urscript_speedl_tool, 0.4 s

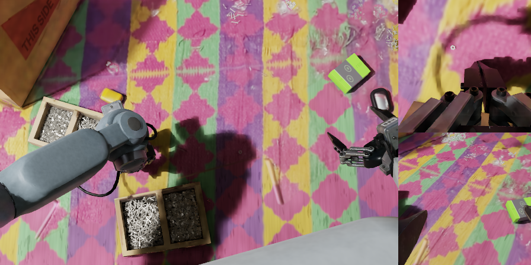R 294 952 284, -41 57 71, 86 -1 51, 101. L -141 1173 234, -1 100 0, 92 1 39, 2. Camera 1183, 0 96 26, 100 0 0

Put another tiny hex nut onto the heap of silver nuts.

speedl(in_tool([0.000, 0.000, 0.000, 0.00, 0.00, 0.00]), a=5) # right
rq_move(0) # right
speedl(in_tool([-0.007, 0.001, -0.037, 0.00, 0.00, 0.00]), a=5) # left
rq_move(255) # left
